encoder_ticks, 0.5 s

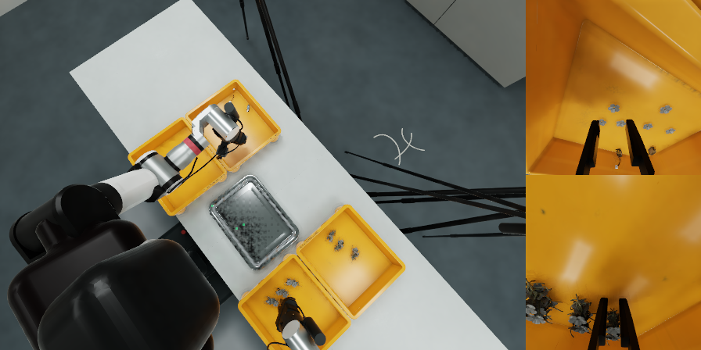R joints 5 -30 -8 -105 -41 83 -31, 137 -345 19, 0 0 -100, -85 -52 0, 15. L joints -47 21 15 -65 12 82 -115, 419 323 51, -8 -4 -100, -51 86 0, 31. Camera 301 -21 1019, 12 14 -98, 78 -63 0
2107,1710,1952,848,1582,2996,1700,15,1509,2282,2216,1307,2180,2982,739,31

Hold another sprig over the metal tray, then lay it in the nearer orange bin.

2123,1699,1938,793,1568,3030,1718,18,1509,2282,2216,1307,2180,2982,739,32
